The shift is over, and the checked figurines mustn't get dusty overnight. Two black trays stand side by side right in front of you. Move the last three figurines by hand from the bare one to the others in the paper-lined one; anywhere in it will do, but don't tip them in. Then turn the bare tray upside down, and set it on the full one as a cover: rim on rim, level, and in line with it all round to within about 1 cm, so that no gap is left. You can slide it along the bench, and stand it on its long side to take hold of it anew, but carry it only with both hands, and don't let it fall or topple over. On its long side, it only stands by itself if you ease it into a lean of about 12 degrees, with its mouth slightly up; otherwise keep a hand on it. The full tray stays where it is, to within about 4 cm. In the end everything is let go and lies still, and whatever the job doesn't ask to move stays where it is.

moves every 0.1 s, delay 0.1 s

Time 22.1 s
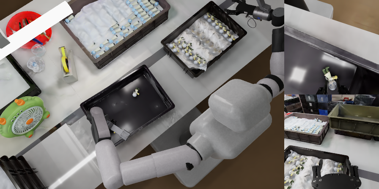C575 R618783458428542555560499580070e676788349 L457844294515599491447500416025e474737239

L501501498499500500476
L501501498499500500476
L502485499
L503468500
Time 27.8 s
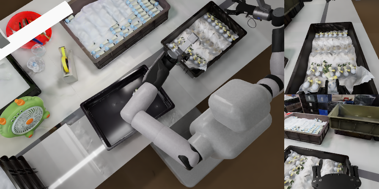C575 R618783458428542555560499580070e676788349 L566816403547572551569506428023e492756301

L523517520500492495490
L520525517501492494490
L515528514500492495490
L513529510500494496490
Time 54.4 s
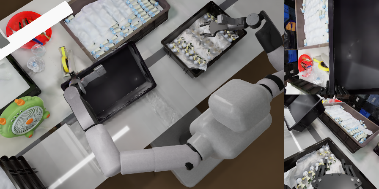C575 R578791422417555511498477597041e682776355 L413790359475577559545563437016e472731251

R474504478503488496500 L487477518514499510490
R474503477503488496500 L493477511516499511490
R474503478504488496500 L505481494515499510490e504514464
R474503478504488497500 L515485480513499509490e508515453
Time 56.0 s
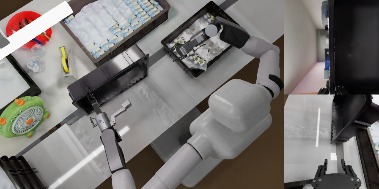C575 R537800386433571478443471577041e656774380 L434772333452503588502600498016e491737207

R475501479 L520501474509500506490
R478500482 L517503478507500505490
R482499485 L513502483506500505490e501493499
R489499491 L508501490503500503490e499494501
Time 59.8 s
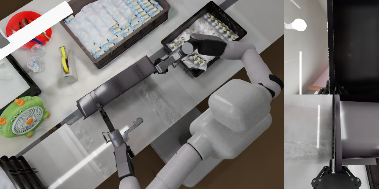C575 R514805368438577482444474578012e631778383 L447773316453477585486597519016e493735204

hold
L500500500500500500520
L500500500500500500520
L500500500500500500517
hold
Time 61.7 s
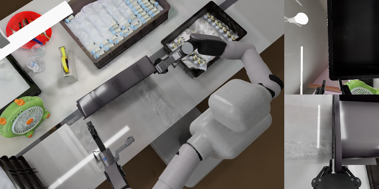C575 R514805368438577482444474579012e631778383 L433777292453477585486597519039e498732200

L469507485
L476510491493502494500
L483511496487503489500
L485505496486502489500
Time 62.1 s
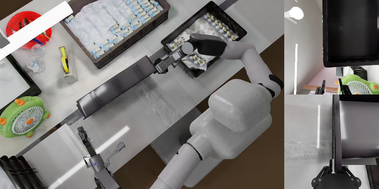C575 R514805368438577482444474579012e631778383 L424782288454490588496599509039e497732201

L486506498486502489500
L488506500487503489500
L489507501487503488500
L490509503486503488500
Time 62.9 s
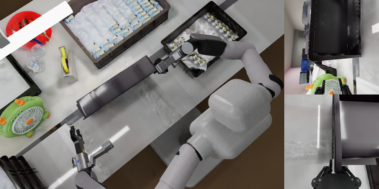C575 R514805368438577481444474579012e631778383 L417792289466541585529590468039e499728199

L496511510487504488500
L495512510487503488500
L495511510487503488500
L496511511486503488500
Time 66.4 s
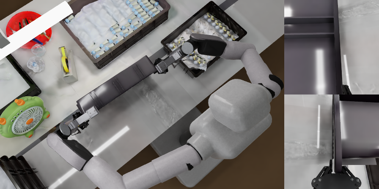C575 R514805368438577481444474579012e631778383 L425807305515590541556526421039e477740228

L502500500499500500460
L500500499499500500460
L500500499500500500474
L499500499500500500489
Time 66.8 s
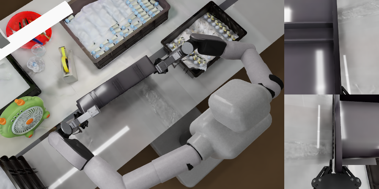C575 R514805368438577481444474579012e631778383 L426807306515590540556526421012e478740227

L499500499500500500489
L499500499500500500489
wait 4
R497494505507499504490 L498494503507500504490
R494488511515499508490 L497487506515499507490
R501486520518499510490 L507485512518499508490
R511487527517499509490 L517485518518499508490
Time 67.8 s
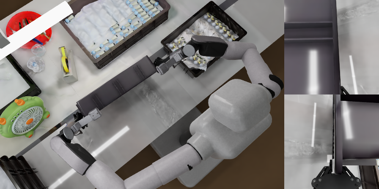C575 R513803371434574490445461574012e634777384 L425805307509585551554539425012e480739222

R518491532515500508490 L525488523516500507490
R520492533514500508490 L527491523514500506490
R523495533513500508490 L529493524513501506490
R523496532512501507490 L530494524512501505490
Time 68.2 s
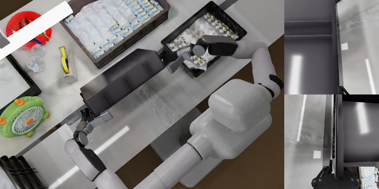C575 R519800382425567503449441562012e647775383 L434801316500573569549560437012e486738212

R524497532511501507490 L530496524512501505490
R524497532511501507490 L530496524512501505490
R526499531511501506490 L532498524511501505490
R526500531510501506490e534486487 L532498524510501505490
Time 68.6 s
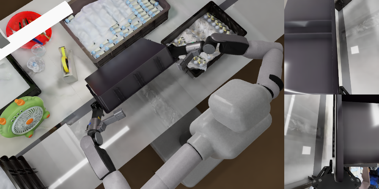C575 R529799394418556513457426551012e663769379 L446800326494559580542575449012e490737208

R527501531510501506490e531485487 L533498524510502505490
R527501530510502506490 L533499524509502505490
R528503530509502505490 L534501524509502504490
R528503530509502505490 L534501524509503504490
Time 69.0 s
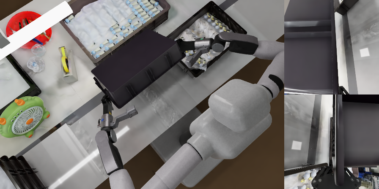C575 R538799403414548519463417543012e674763375 L455800334490549587536583457012e489737208

R528503530509502504490 L534501523508503504490
R529503529508501504490 L534501523508502504490
R529503529508501504490 L535502523508503503490
R530504528508502504490 L535503523508503503490
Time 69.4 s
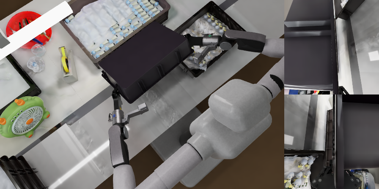C575 R549800414411539524470411534012e681753372 L467801343489539592529589466012e486739212

R530504526507502504490 L534503522507503504490
R530505525506502504490 L535503521506503503490
R530505526506502503490 L535502521506503503490e492520516
R530505525506502503490 L536503521506503503490e494523517
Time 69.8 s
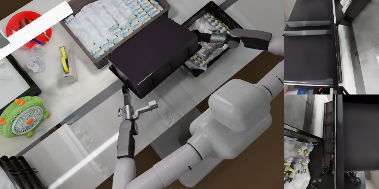C575 R560802423410531529476407527012e684745371 L479803351490530595523594473012e482743219

R530504524506502503490 L536503520506503502490
R531505523505502503490 L536504520506503502490
R531504523505502503490 L535502521506503502490
R531504522505502503490 L536503520505504502490
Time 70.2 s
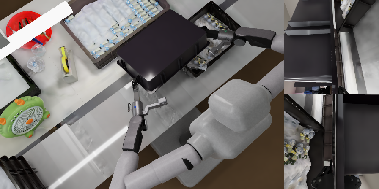C575 R572805431409525533481404521012e685741371 L491806359491523597518596479012e480752227

R531503521504502503490 L536502519504504502490
R531503521504503502490 L535502519504504501490
R531502521504503502490 L536501519504504501490
R531501519503502502490 L536501519504503501490e504525520
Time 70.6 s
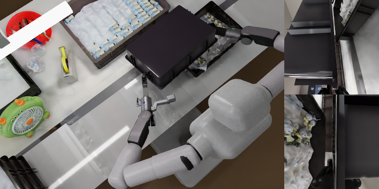C575 R585807439409520537485403516012e685740371 L504808366495518598514597483012e479760236

R532500519503502502490 L536500518504504501490e506525518
R531499519503502502490 L536499518503504500490
R532499518502502501490 L536497518502503500490
R532498518502502501490 L536496518502503500490
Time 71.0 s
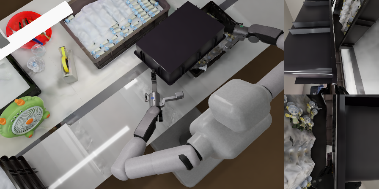C575 R598809446410518540487402514012e685741370 L517809373499515599512598485012e480769244

R532497517502502501490 L537496517502504499490
R532496517501503501490 L537496517502505499490
R532496517 L536496517502504499490
R532496517501502500490 L536495517502504499490e512519520
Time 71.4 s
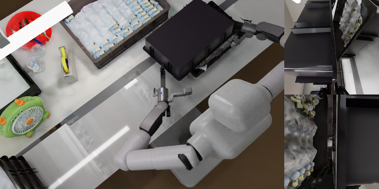C575 R613809453411518543487402514012e685741370 L532810381504514599512598485012e483776254

R532495517502503500490 L536494517502504500490e513519520
R531495515501503501490 L535494516502504499490
R529496514 L534495515502504499490
R525496512501502501490 L529495512502503499490
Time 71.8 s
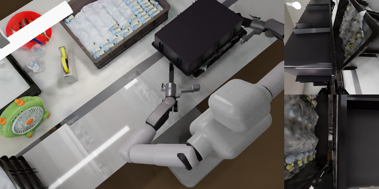C575 R624809458413519546487402514012e685743370 L543810387508514599511598485012e487781261

R519494511 L524494510502502499490
R510494507 L516494506
R507494506 L513494505501502500490
R507494506 L513494505
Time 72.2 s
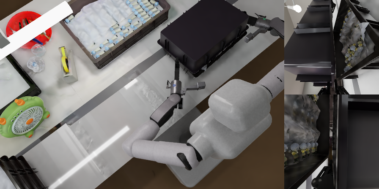C575 R632810461414519547486402515012e685746370 L550810390510514599512598485012e490784267

R507493506502501502490 L513493505
R505493505 L511494505502502500490
R505494504 L510494504
R505495504 L510494503
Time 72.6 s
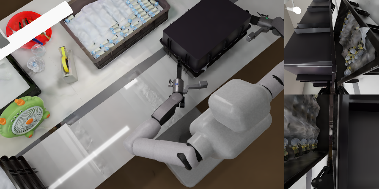C575 R636810463414519548486402514012e684748370 L554810392512514598511598485012e492785270

R504494504 L510494504
R503493504 L509494504
R502493503 L507494503
R499494502 L505494501
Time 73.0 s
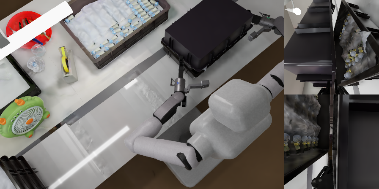C575 R638810464415519549486402514012e684750370 L556810393512514598511598485012e493785271

R497494501 L503494501
R497494501 L503494501
R497494501 L503494501e502503497
R497494501 L503494500e502503497
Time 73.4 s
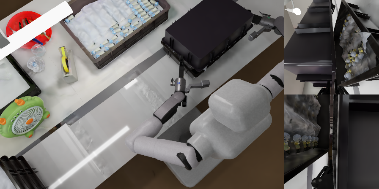C575 R638809464415518549487402514012e684750370 L556810393512513598511598485012e493785272

R497496500 L503496500
R498497500 L503497500
R498498500 L503498500
R498498500 L502498500
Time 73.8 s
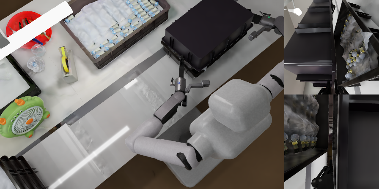C575 R638808464414517549487402513012e684750370 L556809393512513599511598486012e493786271

L502499500
L502499499
L502499499
R500506499 L503505498
R501513498 L503511496
R501516499 L502515497
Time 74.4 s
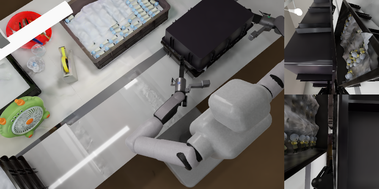C575 R638809464414517548488402513012e683752370 L557810393512512599511598486012e494786271

R500514500 L501514499
R500510501 L501511500
R500508500 L501509500
R501501500500500500514 L500502499500500500514
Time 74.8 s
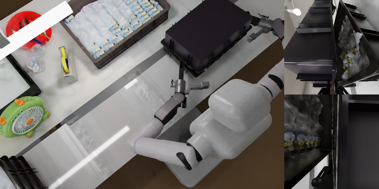C575 R638814464414517548488402513012e682757370 L557814392512512598511598486012e495788270

R501496500500500500511 L499497498500500500511
R501493500500500500521 L499494498500500500520
R502494500500500499513 L496494500500499501512
R502494500500500498520 L495494500499499501520
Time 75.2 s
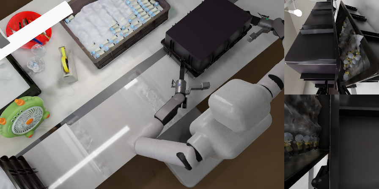C575 R638812464414516548488402513029e682756370 L558813392513512598512598487029e495788270

R502493500501500498514 L495493500499500501513
R501494500501500498518 L495494501499500502517
R501495501501500498512 L495495502499499502511
R500497500505499493507 L499497501494500507507
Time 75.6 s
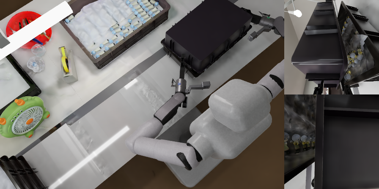C575 R638809464414517548487402512052e683751370 L558810392513513598510598486051e493785271

R499499498510498488500 L503499499490502512500
R502501498512497486500 L502497498490503514500
R501504497511496487500 L502498497490504514500e489477516
R501508496511496489500 L502499497492504514500e491479515
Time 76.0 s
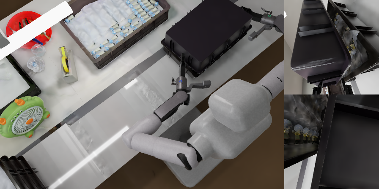C575 R639808466416523550471404496057e684745370 L557811391511529595494596471056e489779276

R500509496512496491500 L502500496493504514500
R499512494508497497500 L505503497499503510500
R498513493504498503500 L506504499504502506500
R497511494501499503500 L506506499503501502500
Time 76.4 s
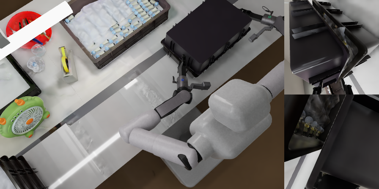C575 R641810466417524551462409481056e685746370 L556812390508536593477591466055e487772281

R496508495502499503500 L506506499502501502500
R496507495503499503500 L506505499503501502500
R496509495502499503500 L506505499503501502500e505510496
R495509495501499503500 L505506499503501502500e505511496
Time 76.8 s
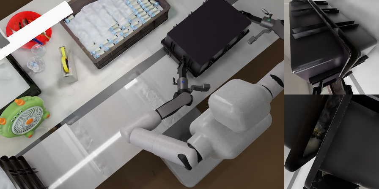C575 R642813465417519552465409478055e684751370 L556815389507533594474592470055e488774281

R495508495502499504500 L506506499503501502500
R496508495502498503500 L506505499502501502500
R496507495501498503500 L506504499502501501500
R495505496 L505503499
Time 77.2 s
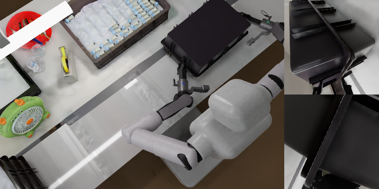C575 R642815465416515552468409475055e683756369 L557816389505530595471592473055e489777281

R494505495 L505503498
R495504495 L505503498
R495504495 L505503499
R495504495 L505503499
R495504495 L505503498
R495505495 L505503498
R495505495 L505503498
R492504495 L502503498
R489504494 L500502497
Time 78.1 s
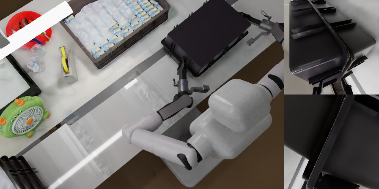C575 R642815465416513553469408474055e682757370 L557816389505528596471592474055e489777280

R489505493 L499502497
R492505493 L501502498
R493505494 L502502499
R494505494 L503502499
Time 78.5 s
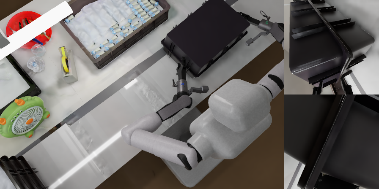C575 R640815465416513553469409474055e682757369 L556816389506528596471592475055e489777279

R494505494 L503502499
R494505494 L503502499
R494505494 L503502499
R494505494 L503502499
R494505494 L503502499
R498502498499499500500 L501502499
R502500501500500500500 L499501499
R507501506499500499500 L494501494
R512502510497500497500 L487502489
R516493514494501494515 L481497487500498500515
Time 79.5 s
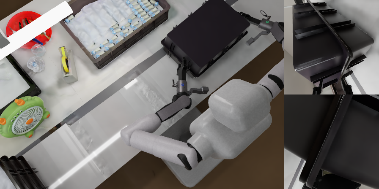C575 R642815466415515551469408476056e682757370 L556815387508528596471593476055e488776278

R516486514491501491515 L481491487499498501515e489494479
R514479512491501489510 L484483490499499501509
R511475509491500490500 L485479492
R506484504494500494500 L490487496
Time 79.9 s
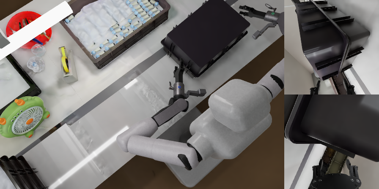C575 R647810470419531549458410488069e682751371 L551810383507528596471592475069e484773272

R503492503 L493497499
R501503499 L495504500
R503505499 L495504500
R504504500 L495504500
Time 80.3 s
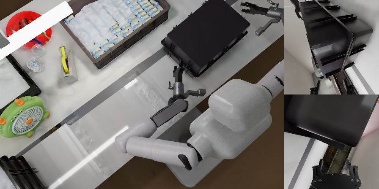C575 R647806471419535548456411491070e683747371 L550807382508527596471593476069e482771270

R503504500 L495504500
R502503500 L496503500
R501502500 L498502500
L499502500
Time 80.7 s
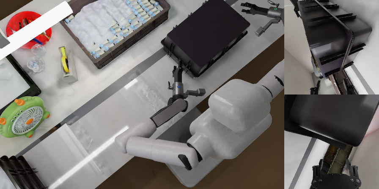C575 R648806471420536548455411491070e683747371 L549807382507528596471592475069e482771270

hold
hold
hold
hold
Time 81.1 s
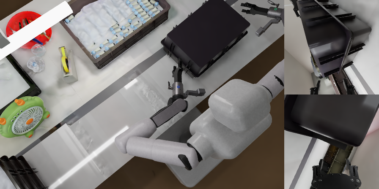C575 R648807471420536548455411491070e683747371 L549808382507528596471592475069e482771270

hold
hold
hold
hold
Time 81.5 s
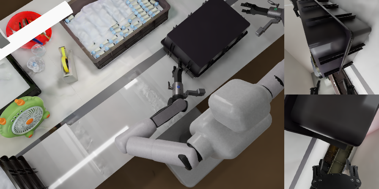C575 R648807471420536548455411491070e683747371 L549808382506528596471592475069e482771270

hold
hold
hold
hold
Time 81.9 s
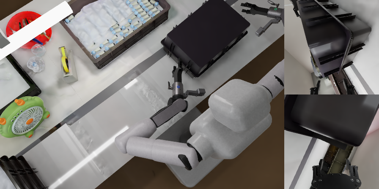C575 R648807471420536548455411491070e683747371 L549808382506528596471592475069e482771270

hold
hold
hold
hold
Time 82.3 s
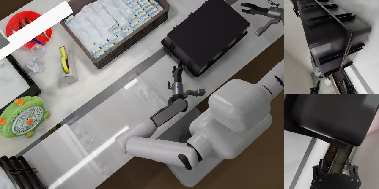C575 R648807471420536548455411491070e683747371 L549808382506528596471592475069e482771270

done
